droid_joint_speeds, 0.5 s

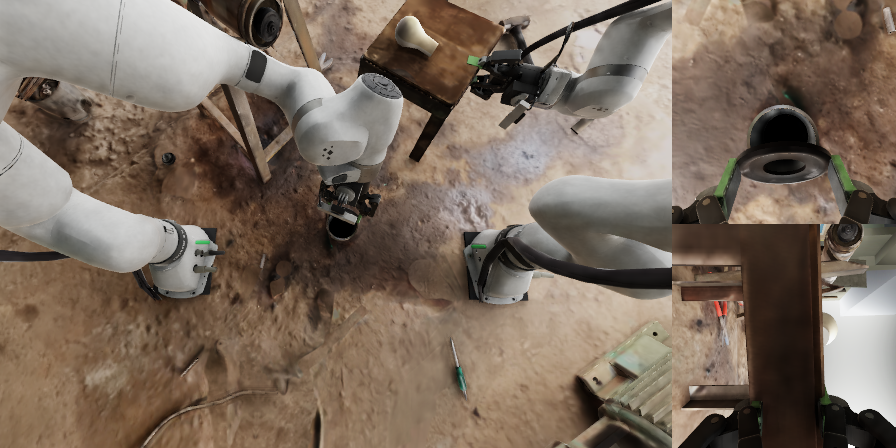R joints -45 4 31 -153 91 94 116, 433 -312 249, 28 96 -3, 1 3 100, 43. L joints -19 18 -55 -124 -5 120 131, 81 -10 152, -36 14 -92, 36 93 0, 79. Camera -81 2 809, 20 1 -98, 2 -100 -1

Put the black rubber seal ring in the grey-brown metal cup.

[-0.06, -0.02, -0.04, -0.01, -0.09, -0.05, 0.01, 0.00, -0.15, 0.22, 0.15, -0.08, 0.16, 0.25, -0.08, 0.25]
